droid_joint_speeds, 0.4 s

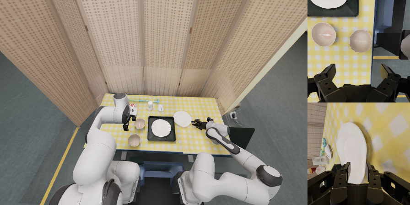R joints 71 -82 -118 -136 -46 157 -25, 506 -364 53, 51 64 -58, -37 -44 -82, 30. L joints -1 -40 1 -153 0 111 44, 325 250 311, -4 -1 -100, -100 -1 4, 85. Camera -119 53 1151, 63 0 -78, 3 -100 2

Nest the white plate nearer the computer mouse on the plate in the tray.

[0.04, 0.01, -0.05, 0.02, 0.05, 0.05, -0.07, 0.64, 0.00, 0.00, 0.00, 0.00, 0.00, 0.00, 0.00, 0.00]
